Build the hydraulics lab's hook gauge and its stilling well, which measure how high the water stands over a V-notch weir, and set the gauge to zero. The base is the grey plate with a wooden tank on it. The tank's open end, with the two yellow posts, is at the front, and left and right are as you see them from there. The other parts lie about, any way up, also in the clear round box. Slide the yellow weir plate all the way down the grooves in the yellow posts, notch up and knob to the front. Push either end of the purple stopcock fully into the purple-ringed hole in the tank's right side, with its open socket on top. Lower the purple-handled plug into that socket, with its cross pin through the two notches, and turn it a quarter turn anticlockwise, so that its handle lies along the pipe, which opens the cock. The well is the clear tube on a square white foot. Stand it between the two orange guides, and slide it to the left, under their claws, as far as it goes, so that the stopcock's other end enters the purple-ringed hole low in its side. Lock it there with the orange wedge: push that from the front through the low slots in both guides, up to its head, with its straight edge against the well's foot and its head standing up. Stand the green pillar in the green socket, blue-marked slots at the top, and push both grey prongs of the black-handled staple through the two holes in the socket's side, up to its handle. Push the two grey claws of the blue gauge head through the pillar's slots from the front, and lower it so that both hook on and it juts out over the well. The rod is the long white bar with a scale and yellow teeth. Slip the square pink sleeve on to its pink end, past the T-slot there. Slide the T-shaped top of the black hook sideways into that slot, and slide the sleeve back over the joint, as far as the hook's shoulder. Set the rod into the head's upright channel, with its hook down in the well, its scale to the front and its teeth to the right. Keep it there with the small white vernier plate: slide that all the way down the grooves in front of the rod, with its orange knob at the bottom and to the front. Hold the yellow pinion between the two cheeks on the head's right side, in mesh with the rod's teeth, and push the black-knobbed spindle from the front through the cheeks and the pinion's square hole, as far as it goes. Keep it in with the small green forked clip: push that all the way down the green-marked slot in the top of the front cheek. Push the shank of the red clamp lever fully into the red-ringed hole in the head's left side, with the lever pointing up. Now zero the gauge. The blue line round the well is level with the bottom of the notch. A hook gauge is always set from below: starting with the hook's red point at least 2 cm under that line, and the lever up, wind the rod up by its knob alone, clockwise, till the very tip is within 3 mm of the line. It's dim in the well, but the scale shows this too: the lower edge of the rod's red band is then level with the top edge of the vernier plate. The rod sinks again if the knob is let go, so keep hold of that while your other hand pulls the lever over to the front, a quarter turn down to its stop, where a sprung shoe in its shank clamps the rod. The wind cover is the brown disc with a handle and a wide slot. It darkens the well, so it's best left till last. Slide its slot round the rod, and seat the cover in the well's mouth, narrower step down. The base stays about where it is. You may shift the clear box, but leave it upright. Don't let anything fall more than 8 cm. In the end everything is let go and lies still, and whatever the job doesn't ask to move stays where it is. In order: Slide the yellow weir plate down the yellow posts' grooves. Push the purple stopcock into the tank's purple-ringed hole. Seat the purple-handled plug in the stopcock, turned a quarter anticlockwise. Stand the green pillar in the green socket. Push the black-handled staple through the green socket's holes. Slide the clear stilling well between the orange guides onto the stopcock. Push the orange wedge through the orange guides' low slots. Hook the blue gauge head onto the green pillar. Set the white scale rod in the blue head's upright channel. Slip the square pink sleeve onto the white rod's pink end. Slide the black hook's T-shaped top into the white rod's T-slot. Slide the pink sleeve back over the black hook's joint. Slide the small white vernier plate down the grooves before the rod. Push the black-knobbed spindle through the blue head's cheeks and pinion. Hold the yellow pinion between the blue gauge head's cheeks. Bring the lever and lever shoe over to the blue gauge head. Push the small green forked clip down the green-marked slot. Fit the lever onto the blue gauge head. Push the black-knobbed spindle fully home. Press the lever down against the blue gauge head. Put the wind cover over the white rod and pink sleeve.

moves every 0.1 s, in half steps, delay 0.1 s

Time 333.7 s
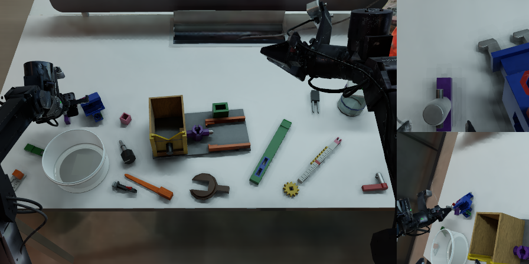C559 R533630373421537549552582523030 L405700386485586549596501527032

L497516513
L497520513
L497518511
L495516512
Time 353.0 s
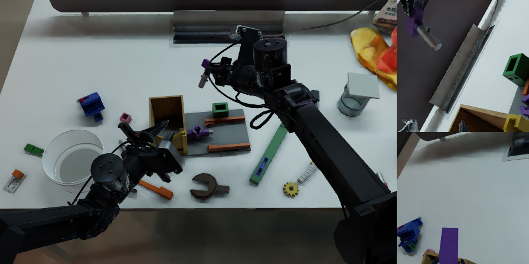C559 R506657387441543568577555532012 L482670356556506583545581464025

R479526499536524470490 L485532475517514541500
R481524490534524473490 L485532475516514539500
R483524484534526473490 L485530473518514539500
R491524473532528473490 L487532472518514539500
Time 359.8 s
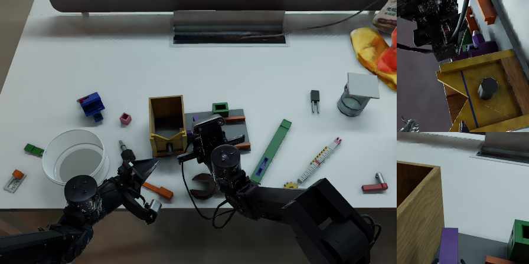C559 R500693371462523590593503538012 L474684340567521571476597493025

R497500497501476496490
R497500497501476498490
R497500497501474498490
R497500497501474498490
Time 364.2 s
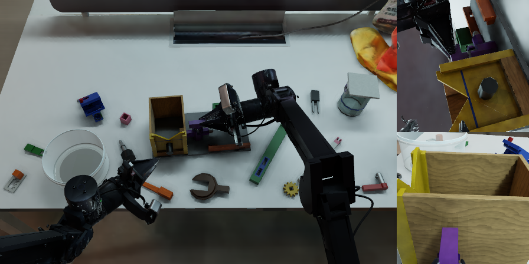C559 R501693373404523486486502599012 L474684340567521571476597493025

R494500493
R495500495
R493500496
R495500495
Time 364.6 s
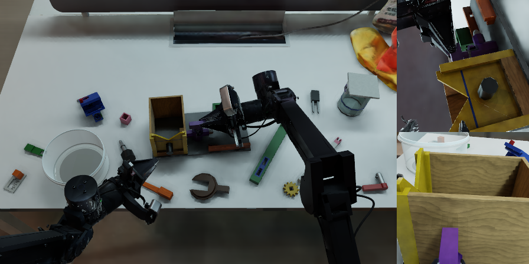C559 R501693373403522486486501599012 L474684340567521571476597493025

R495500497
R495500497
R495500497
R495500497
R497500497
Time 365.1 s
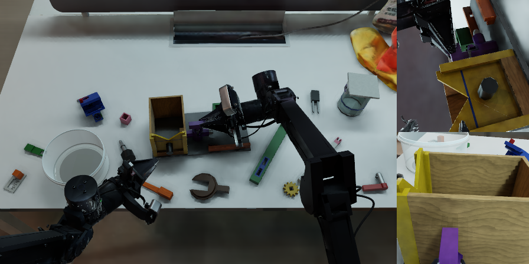C559 R501693373403522486486501599012 L474684340567521571476597493025

R497500497
R497500497
R497500497
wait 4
R498500499500500500518
R498500499500500500518
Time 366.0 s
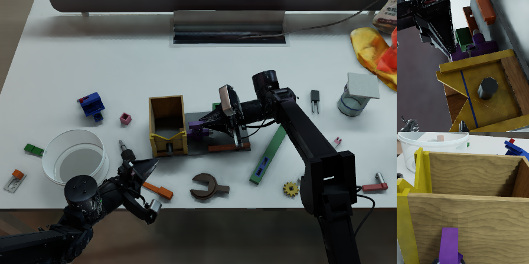C559 R500693372403522486486501599013 L474684340567521571476597493025

R498498500500500500514
R518490514505504503500
R525490518505506503500
R516492513
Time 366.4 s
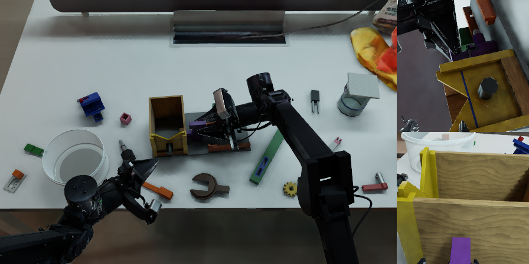C559 R499695371404523485486502599028 L474684340567521571476597493025

R500488502
R495490497
R498492499
hold
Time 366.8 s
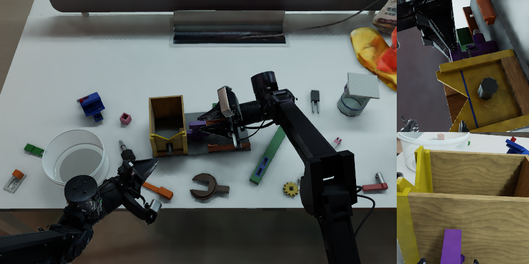C559 R500694372404523487486501599028 L474684340567521571476597493025

hold
hold
hold
hold
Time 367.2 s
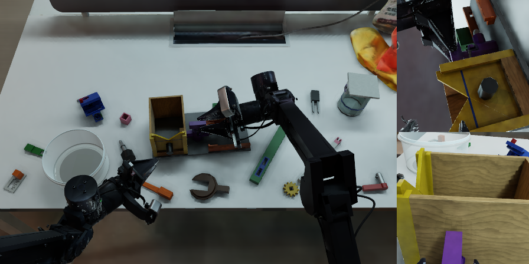C559 R500693372403522486486501599028 L474684340567521571476597493025

hold
R519496503
R538492505
R549492506
R552506503
R537512493503498489515
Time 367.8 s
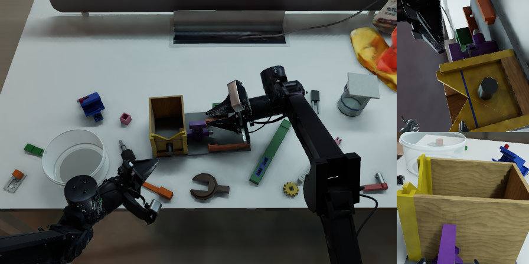C559 R507690374403522488487499599028 L474684340567521571476597493025

R522512480512496481515
R514516476521494470509
R517516477528494464500
R521512476529492462500
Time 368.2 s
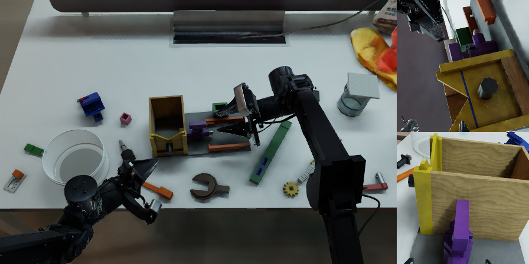C559 R512691371407534488485494599043 L474684340567521571476597493025

R523516476529490462500
R527520477526488463500
R531522476526488463500
R533522475523486461500
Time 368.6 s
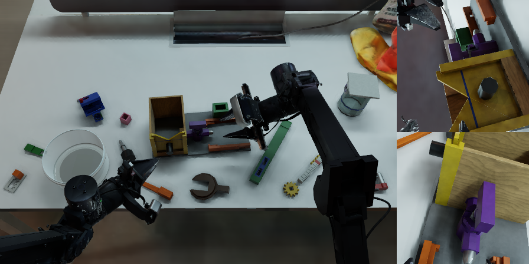C559 R516691367417554490476481595043 L474684340567521571476597493025

R535518477525484461500
R538518478523482461500
R540520479521482462500
R543518481519480462500
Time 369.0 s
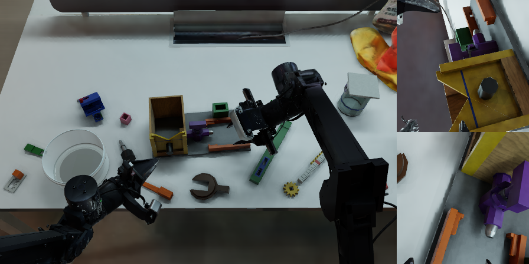C559 R522693363431572493463474589043 L474684340567521571476597493025

R543518481519478460500
R545514482517478461500
R547514484516478459500
R550512487514476459500
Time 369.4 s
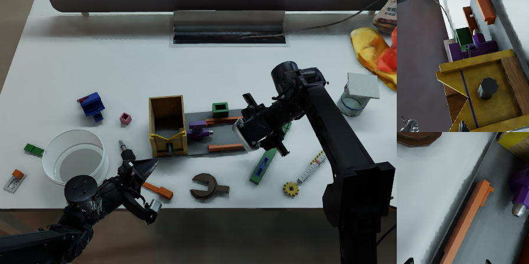C559 R528694360449586495447473580043 L474684340567521571476597493025

R551510489512476460500
R551506491511474460500
R550500495512474460500
R547498498511474462500
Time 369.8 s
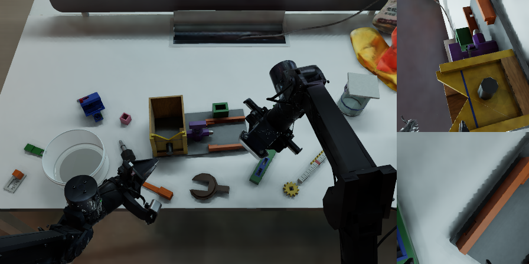C559 R536695359469595497431480570043 L474684340567521571476597493025

R543500497508478467500
R537500499505482472500
R526502497501488479500
R520500499502490483500
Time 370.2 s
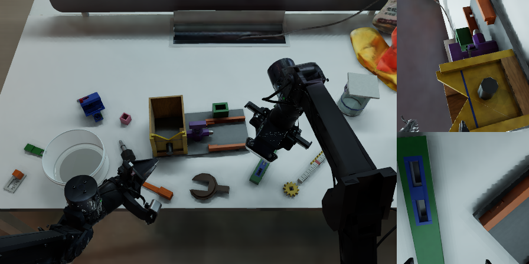C559 R542694360485599500421488560043 L474684340567521571476597493025

R522504497499488482500
R524504498501488479500
R525504500501488479500
R525506500499488480500
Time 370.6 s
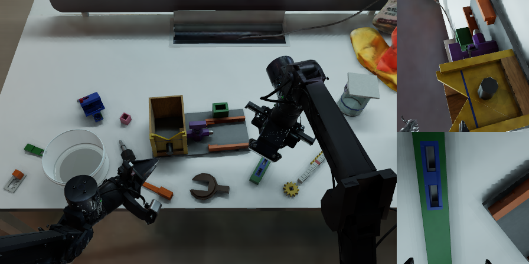C559 R544693360492600502417492556043 L474684340567521571476597493025

R520506499498490484500
R516510496497494488500
R509510496498496490500
R509510496496498493500
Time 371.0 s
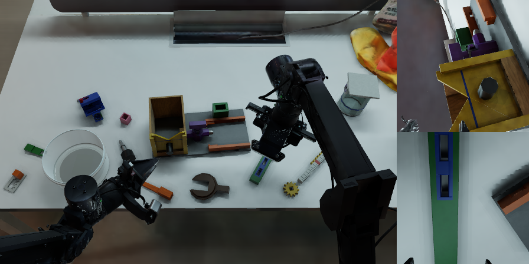C559 R546692360497600502415496553043 L474684340567521571476597493025

R508510498498498492500
R510510498498498492500
R508508498497498495500
R503506497
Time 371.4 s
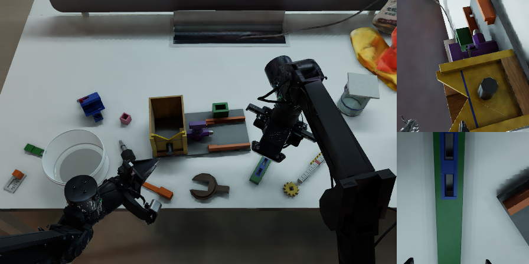C559 R547693360499600502415498552043 L474684340567521571476597493025

R501502498
hold
hold
R500530502
R500554502
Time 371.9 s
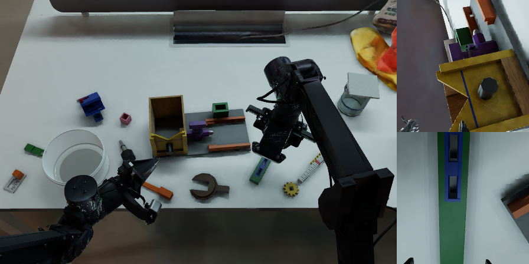C559 R547694360500600500414500552043 L474684340567521571476597493025

R501556506
R499538511
R499528511
R500524506
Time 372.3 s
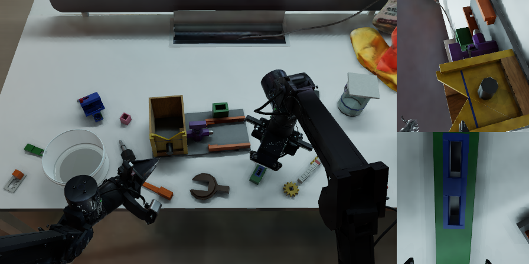C559 R547704359500600499414501552043 L474684340567521571476597493025

R501514506
R501512504
R501512504
R500514502
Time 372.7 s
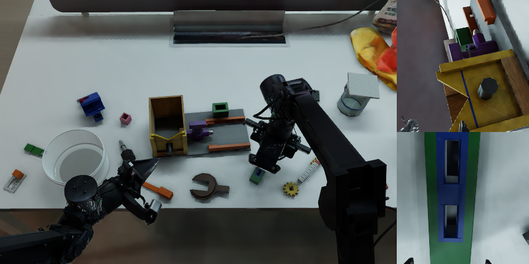C559 R547708360500600500414500552043 L474684340567521571476597493025

R501510504
R501510504
R501512504
R500512502
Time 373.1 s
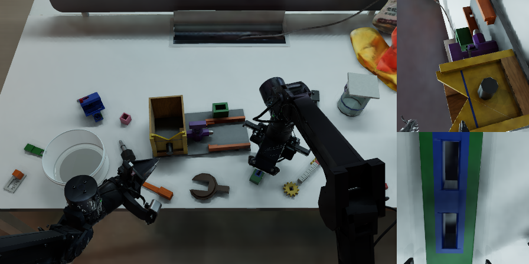C559 R547710360500600500414500552043 L474684340567521571476597493025

R500508502
R500504502
R502502501500500500460
R502502500500500500460
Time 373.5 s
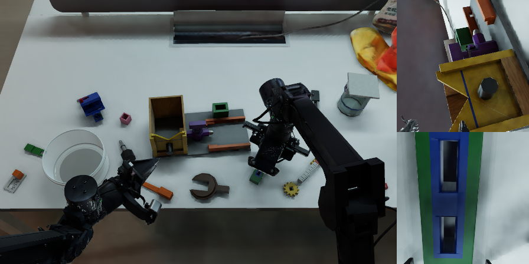C559 R547711360500600501414500552036 L474684340567521571476597493025

R500502500500500500470
R500502500500500500474
R502502500500500500474
R500502500500500500474
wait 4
R502478500 L509492518499502502500
R502456500 L516486537495506503500
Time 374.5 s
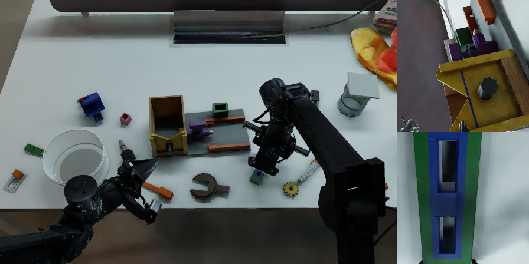C559 R547711360500600501414500551026 L474683341567522571476597493025

R499442502502506508490 L522480552489510505500
R495440503504514516490 L525482558485514506500
R493448504504514517490 L522488546485512506500
R488448509507518521490 L518492545483514504500
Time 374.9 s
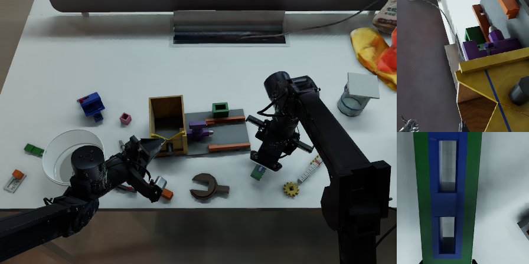C559 R548705360496600501416496555026 L478678352570526566474596490025

R482450511506522523490 L518490553481516505500
R482456511506522523490 L514488548484514504500
R481456513508524525490 L514498548482516502500
R477452514509526529490 L514506556478518502500
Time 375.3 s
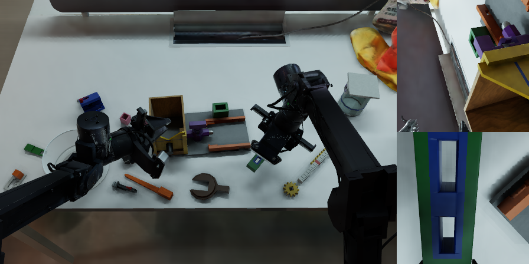C559 R546699362485599504425486564026 L481675362575533558471594483025

R481460513508520525490 L506508542482514502500
R479460514507520527490 L505508511490508501500
R477458516508526531490 L503506495494506500500
R474452519509530535490 L505500495
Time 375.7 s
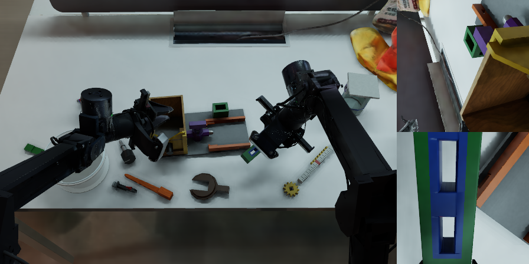C559 R544695363473596510437475573026 L482676370577538551470592477025

R472448521511532536490 L503500495
R470450522511532536490 L501500496
R470450522512530538490 L501500496
R471450524512530538490
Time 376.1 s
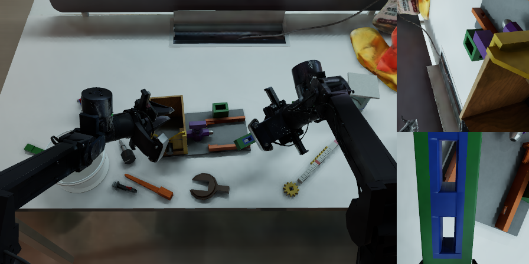C559 R541690366459589520458462582026 L482676369578538550470592476025

R473450523512530538490
R471448524512530538490
R471446526512530540490
R471444526514530540490
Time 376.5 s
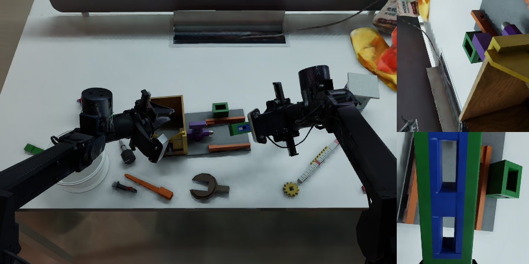C559 R538686368448579533483453586026 L482676369578538549470592476025

R473446525514530540490
R471444526514530540490
R470442526514530540490
R470440526514528540490
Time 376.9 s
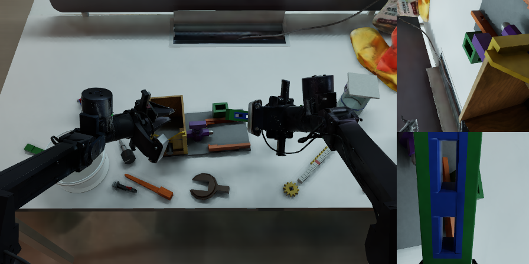C559 R535682371442566548511448585026 L482676369578538549470592476025

R473440525514528538490
R476440527516530537490
R478440526516532537490
R476440527516530537490
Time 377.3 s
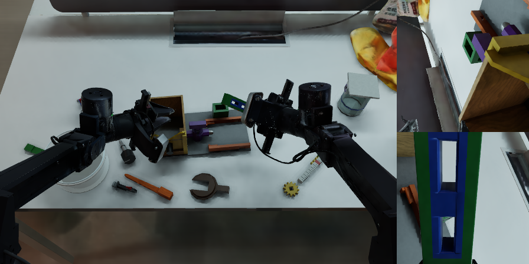C559 R531678374441553561536449578026 L482676369578538549470592476025

R478438528516530537490
R478436528518532537490
R480436526518532537490
R477434524518532539490
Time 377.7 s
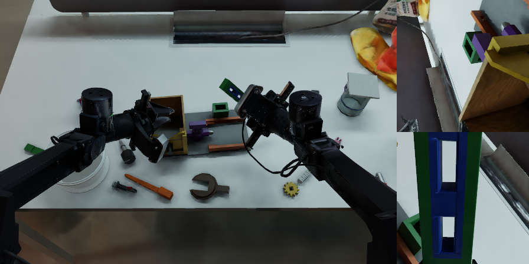C559 R528675377446539575560455566026 L482676369578538549470592476025

R480434526516530539490
R480438526516530539490
R480444526516532537490
R480448526514532538490
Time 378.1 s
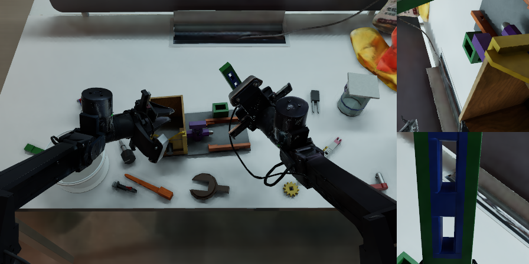C559 R524669381456525586579465550026 L482676369578538549470592476025

R478444526516532539490
R478438528516532539490
R476436529518532539490
R472442530517532541490
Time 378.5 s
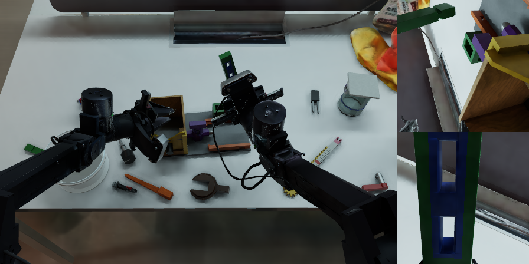C559 R520666385471515594592479532026 L482676369578538549470592476025

R471452532517532541490
R481472521514524531490
R493486512512516524490
R500490508513510517490
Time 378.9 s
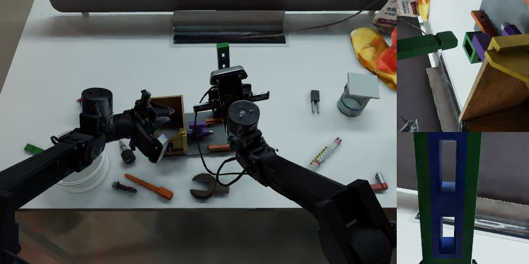C559 R515665389485507599599493515026 L482676369578538549470592476025

R498484507512508515490
R495480503512504514490
R494478501511500510490
R494480501511500510490
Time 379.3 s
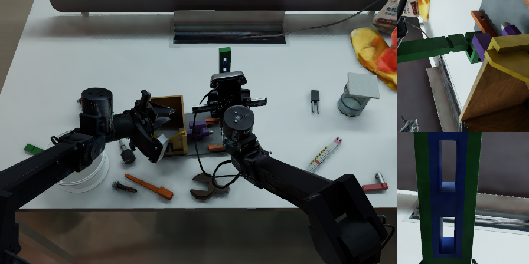C559 R515669390489506599599497511026 L482676369578538549470592476025

R496484501510500508490
R498488500508500506490
R496482501508500506490
R496480501508500506490
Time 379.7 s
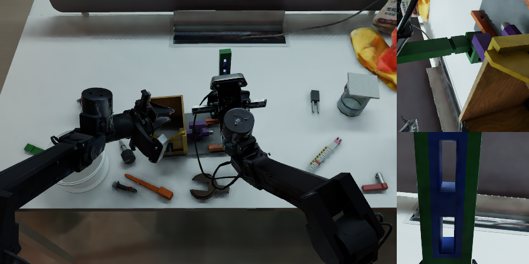C559 R515669390490504599599498511026 L482676369578538549470592476025

R496480501506500507490
R496480501505500505490
R496482501505500505490
R496482501505500505490
R496482501505500505490
R496482501505500505490
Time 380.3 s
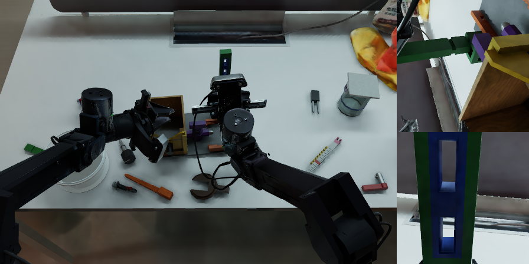C559 R515669390490503599599499510026 L482676369578538549470592476025

R498486500
R500492500
R500496500
hold
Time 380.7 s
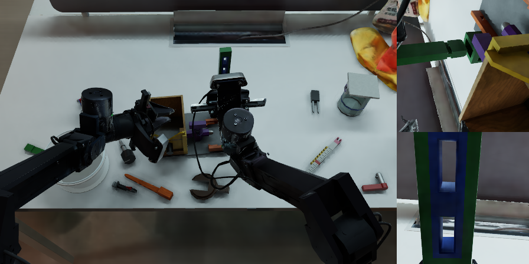C559 R515668390490501599599500510026 L482676369578538549470592476025

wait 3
R500502500
R500506500
R500510500
R500514500502500500490
R500516500
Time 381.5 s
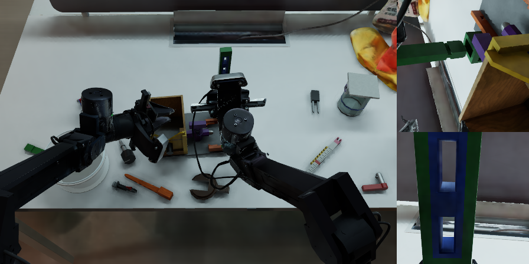C559 R515668390490500599599501510026 L482676369578538549470592476025

R500518498
R501518498
R501518498
R502518500
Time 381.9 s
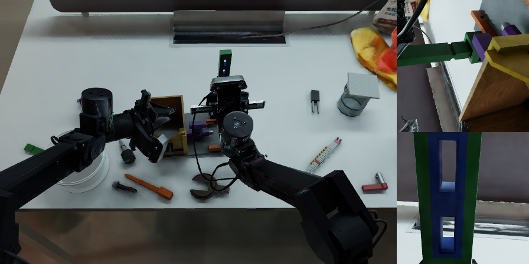C559 R515669390490499599599501510026 L482676369578538549470592476025

R502520500
R500518500
R500518500
R500518500495498497490
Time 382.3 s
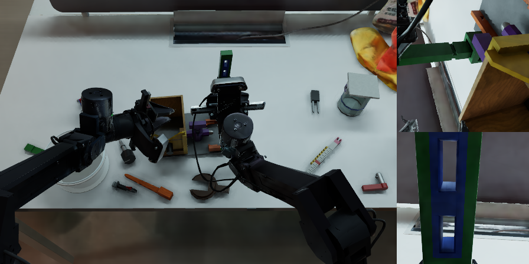C559 R515670390491497600600502509026 L482676369578538549470592476025

R500518500495498497490
R500518498495498497490
R498518499495498497490
R498516500495498497490
R498516500495498497490
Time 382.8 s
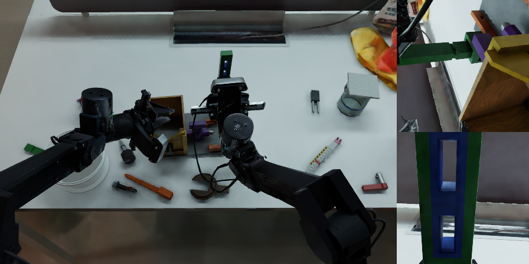C559 R515670390490497599600502510026 L482676369578538549470592476025

R498516500495498497490
R500514500
R500514500
hold
